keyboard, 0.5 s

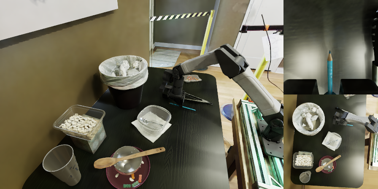R 227 613 677, -3 100 -2, 41 3 91, 5. Camera 637, -2 61 80, 100 4 0

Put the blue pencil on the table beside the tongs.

> d1 f1 s1 x5
